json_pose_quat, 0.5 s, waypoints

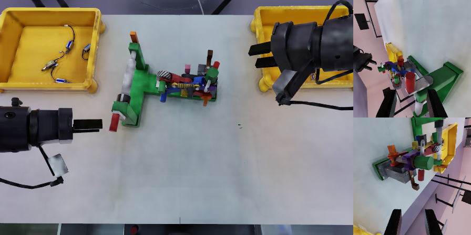R 400 -173 226, 28 69 -67, 24 62 75, 29. L 252 188 166, 17 -86 -48, 6 50 -87, 39. Camera 143 3 602, 29 0 -96, 1 -100 0
{"right": {"position": [0.400, -0.173, 0.226], "rotation": [0.081, 0.173, 0.896, 0.400], "gripper": 0.029}, "left": {"position": [0.252, 0.188, 0.166], "rotation": [0.087, -0.017, 0.860, -0.502], "gripper": 0.039}}

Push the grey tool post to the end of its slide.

{"right": {"position": [0.418, -0.153, 0.116], "rotation": [0.088, 0.213, 0.899, 0.372]}, "left": {"rotation": [0.087, -0.018, 0.860, -0.502]}}
